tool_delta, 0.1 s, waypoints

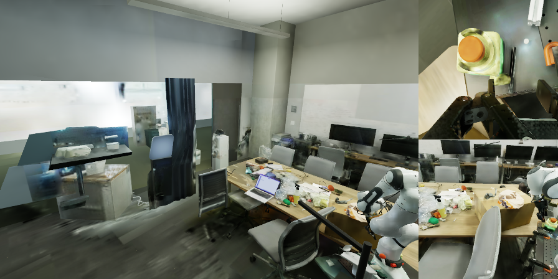R 1279 1100 1238, 23 88 -42, -96 27 4, 54. Camera 1215, 0 26 97, 100 0 0

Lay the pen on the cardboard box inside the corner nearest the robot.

R506502514501500503499
